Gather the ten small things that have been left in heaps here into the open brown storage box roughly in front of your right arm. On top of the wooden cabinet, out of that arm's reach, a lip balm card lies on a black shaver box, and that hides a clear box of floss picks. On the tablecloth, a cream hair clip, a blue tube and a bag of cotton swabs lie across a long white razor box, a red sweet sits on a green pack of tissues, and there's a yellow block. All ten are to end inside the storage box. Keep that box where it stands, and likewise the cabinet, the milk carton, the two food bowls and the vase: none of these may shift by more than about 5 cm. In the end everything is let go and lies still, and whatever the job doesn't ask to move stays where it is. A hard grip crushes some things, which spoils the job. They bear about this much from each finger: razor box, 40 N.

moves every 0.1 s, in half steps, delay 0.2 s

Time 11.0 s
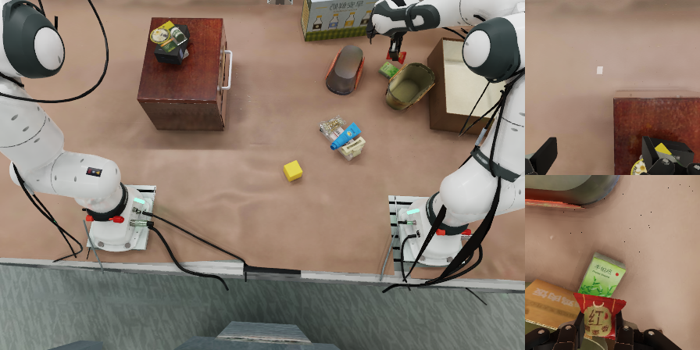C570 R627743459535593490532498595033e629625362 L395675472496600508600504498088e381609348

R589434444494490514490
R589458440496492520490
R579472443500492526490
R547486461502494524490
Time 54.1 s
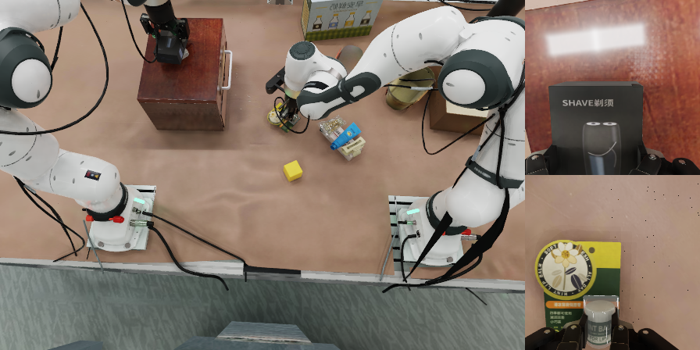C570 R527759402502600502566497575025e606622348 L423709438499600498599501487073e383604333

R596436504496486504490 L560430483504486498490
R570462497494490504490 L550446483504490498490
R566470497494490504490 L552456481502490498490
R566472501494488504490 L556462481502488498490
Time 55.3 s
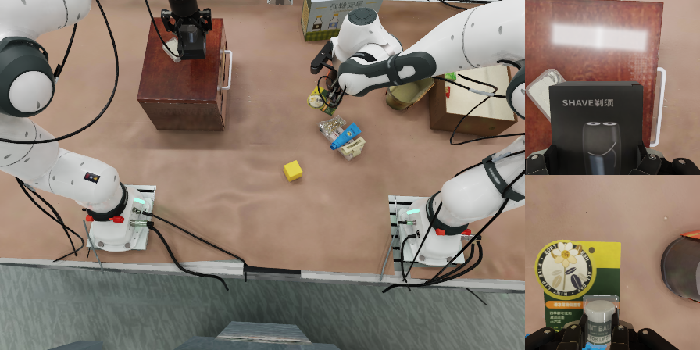C570 R564740407502600501556498583025e624606330 L444700432498600500600502506073e386604332

R580476515498488506490 L572494491502486496490
R566478513498490504490 L564492493502490496490
R568478515500490504490 L566492495502490494490
R570478513498488506490 L566494497504490494490
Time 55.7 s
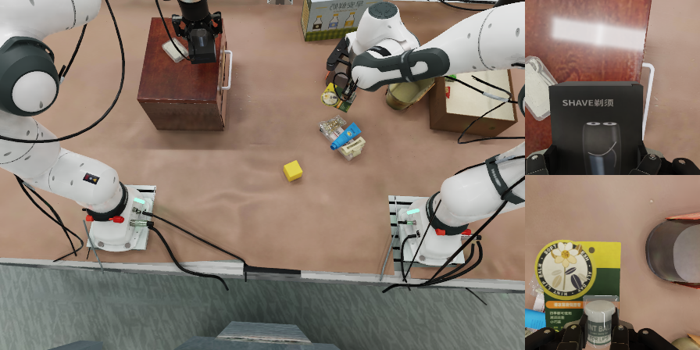C570 R576737409502600500552498585025e627604325 L451701429498600499599503512073e388605334

R578478515498488506490 L572496497504488494490
R564482513498490506490 L562496499504490494490
R568482515500490506490 L566498497504490496490
R570482515500488506490 L568498497504488496490
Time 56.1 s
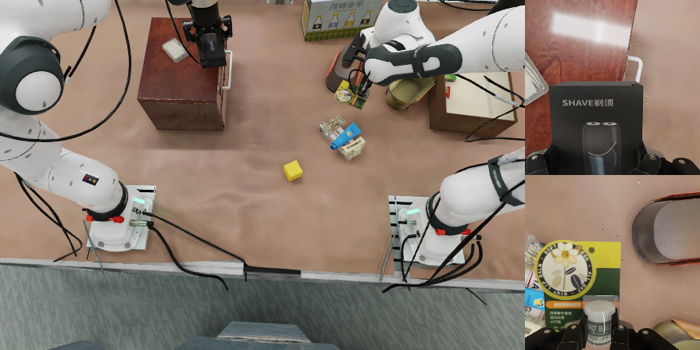C570 R588735411503600500549499587025e629603321 L459703427498600498598502518073e390606336

R580482517500488506490 L574500497504488496490
R564484515500490506490 L562498501504490496490
R566482517500490506490 L562500503504492496490
R568482517500488506490 L564502503506490496490
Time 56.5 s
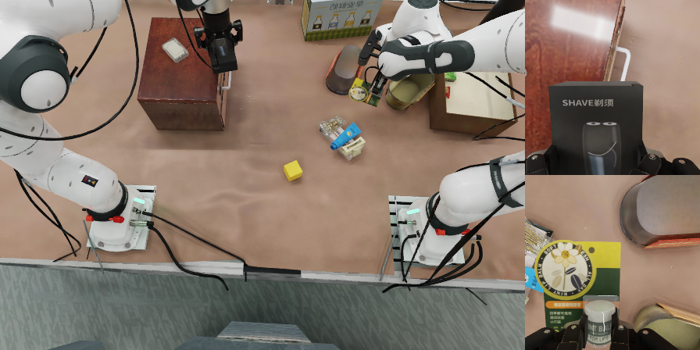C570 R600734412503600500545499589025e632602319 L466706424498600498597502524073e392607338

R578482519498488506490 L570502501506488498490
R564484517498490506490 L560498501506490498490
R568484519500490506490 L564500499506490498490
R570486519500488506490 L564502501506490496490
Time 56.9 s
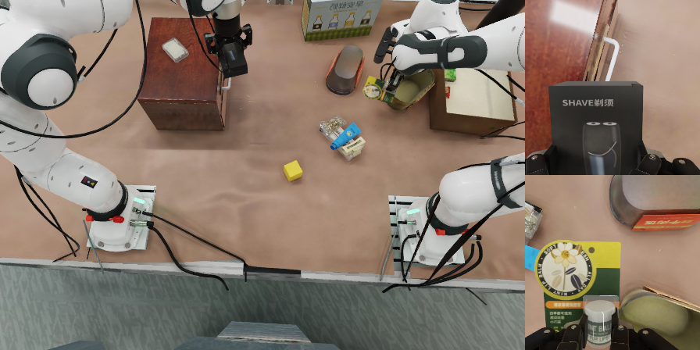C570 R612732414503600500542499591025e634602317 L473709422498600498596502529073e395608340

R580484519500488506490 L568506501506488496490
R566486517500490506490 L560502503504492496490
R570484519500490506490 L562504501504492496490
R572484521502488504490 L564506501506490496490
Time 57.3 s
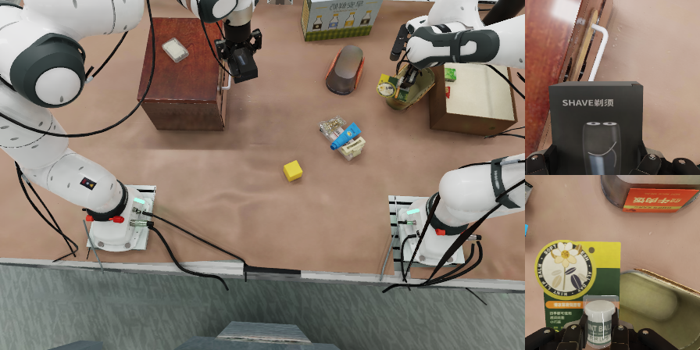C570 R623731416502600499539500592025e635602316 L480712420498600498594502535073e398610343

R582484523502486504490 L570508499506488498490
R568484521502488504490 L560504501506490498490
R574484523500488504490 L562506499504490496490
R578484527500488502490 L564508501504490496490
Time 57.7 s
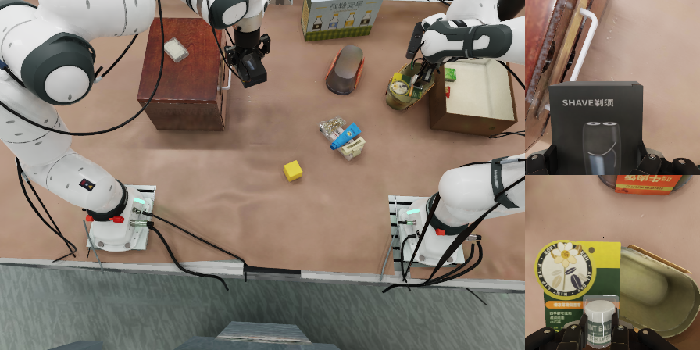C570 R634730417501600500535500594025e637602316 L487716418498600498592503540073e401612346

R589484530500486502490 L568512499506488496490
R575486531500488502490 L558506501506490496490
R581490533500488502490 L562510499506490496490
R585494534500486500490 L562512499504490496490
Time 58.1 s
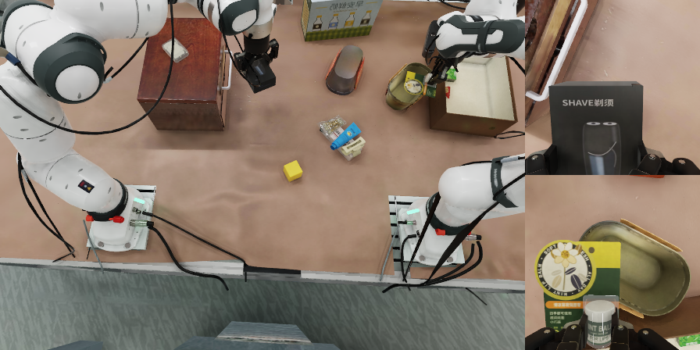C570 R646729418500600500532500595025e639602316 L494720416498600498589503545073e405615348

R595498536500486500490 L566516499504488496490
R581502535498488500490 L558510503504490496490
R585508536498488500490 L558514503506490496490
R591512540498486500490 L558518503506490496490
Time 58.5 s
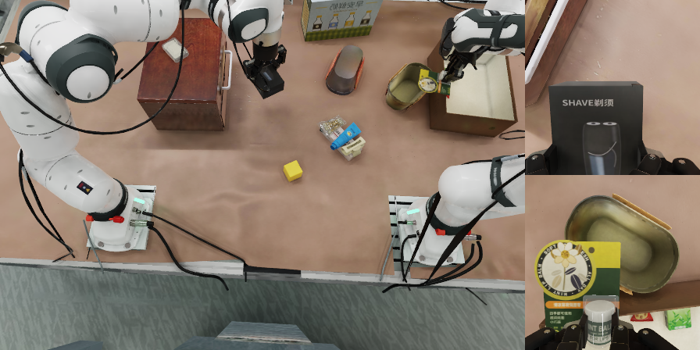C570 R657727419500600501528499596025e640602317 L500724414498600497586503550073e408618350

R601514542498484500490 L562522501506488496490
R587514540498486500490 L554514503506490496490
R589518540498488500490 L552518505506490496490
R591522542498488500490 L552522505506490496490
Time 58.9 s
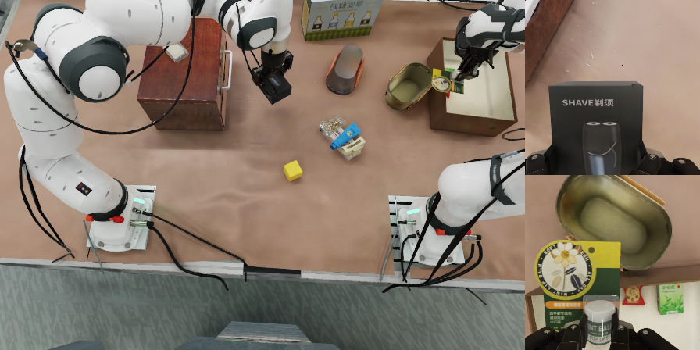C570 R669728421500600501524499597025e642602320 L506730412498600498584503555073e412621353

R599524542498486500490 L554528505506488498490
R585522540498488500490 L548520507506490498490
R587530540500488500490 L548524507506490496490
R587536542500490502490 L548528507506490496490
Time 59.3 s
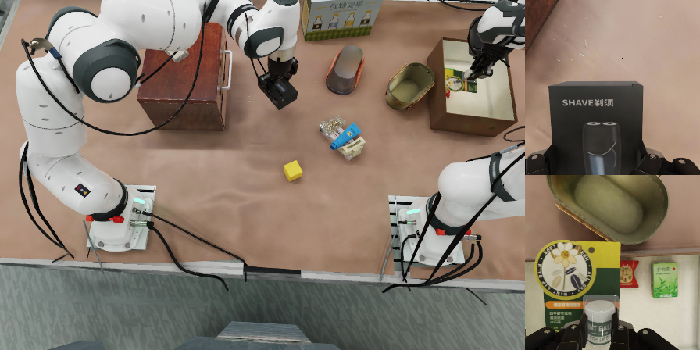C570 R680729423501600500520500598025e645604325 L511736410498600498580503560073e416625355

R595542544500488502490 L546532507506488496490
R581540545502490502490 L540524509506490496490
R579552547502494502490 L540528509506490496490
R577562547504494502490 L538530511506488496490
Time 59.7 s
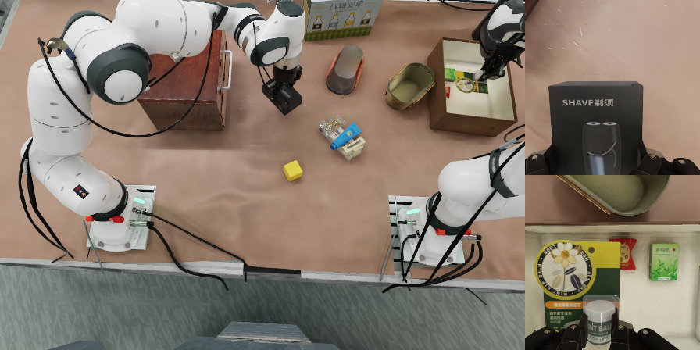C570 R691733424501600498516501599025e647606331 L515743409498600497577503564073e420629356

R581572547504496504490 L538536511506488498490
R571564543504496502490 L534526511506490498490
R563574539 L532530511506490496490
R555584539 L530534513506488496490
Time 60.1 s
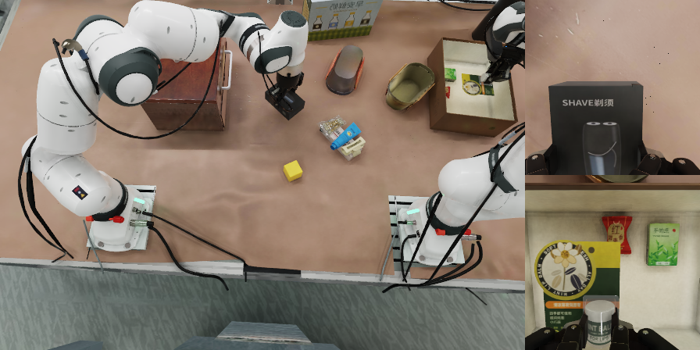C570 R700740426501600499516501599025e651609339 L517751408498600497573503568073e423633358

R549594537504496502490 L526538514506488496490
R543584535504496502490 L524530514506490496490
R535580533504496502490 L522524514506494496490
R527572534504496504490 L522516516506496496490
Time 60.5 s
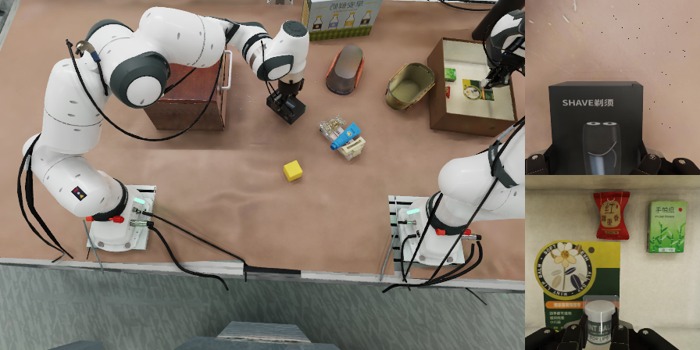C570 R705750427501600498516501599025e654614346 L519759408498600497569503572073e426637359

R519566532504494504490 L520510516508498496490
R517558532504494504490 L520506516508498496490
R515552530506496502490 L520502514508500498490
R515546530506496502490 L518498514506500498490
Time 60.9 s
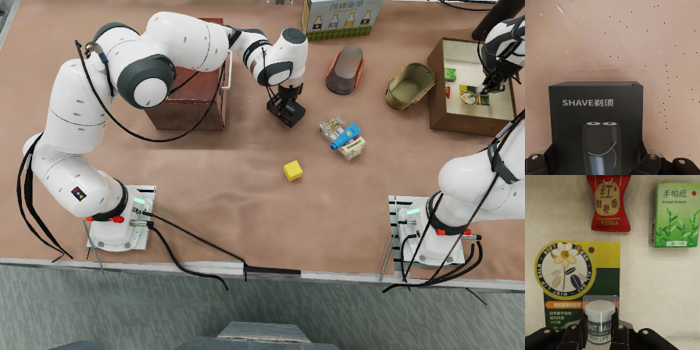C570 R707758427501600497516502599025e656617351 L519764408499600497568503573073e427639360

R515542528506496502490 L520496514506500496490
R514536526506496504490 L518492516506500496490
R514534524506496504490 L516494514506500496490
R512534522506496504490 L512496512506500496490
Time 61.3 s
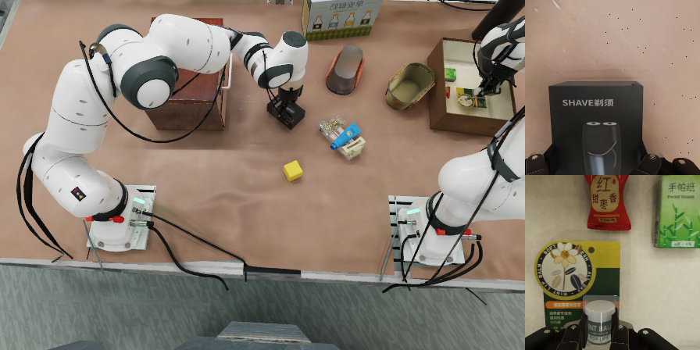C570 R707762427501600498516502599025e657619354 L519766408498600497568503573073e428641361

R510534520504496502490 L510496510508500496490
R510530520504496502490 L510494510508500496490
R510526522504496502490 L510490510506500496490
R510522522506496502490 L510488508506500498490
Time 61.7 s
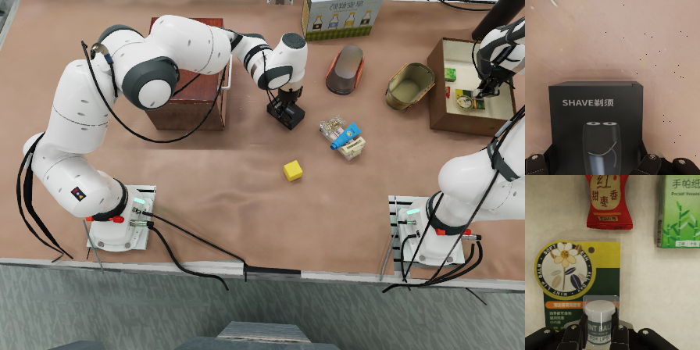C570 R707764427501600498516502599025e657620354 L519768408499600497568503573073e428641361

R512520524506496502490 L510488508506500498490
R512520522506496502490 L510488508506500498490
R510520522506496502490 L510488508506500498490
R510520518 L508486508506500498490
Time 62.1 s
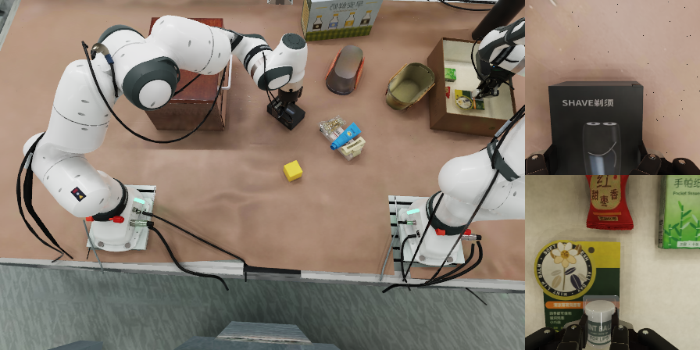C570 R707765428501600499515501599025e658621355 L519768408499600498568503573073e429642361

R510516514 L506488506
R506508510 L502488504
R502502506 L500488504
R498496502 L498490502
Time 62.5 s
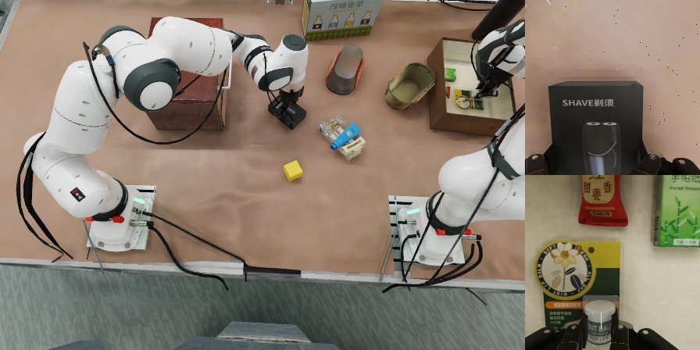C570 R708768429500600500514500599025e659622356 L521767409500600500568501573073e429641360

R496494500 L496492502
R496494498 L496496500
R498494496 L496498498
R498494496 L496502496
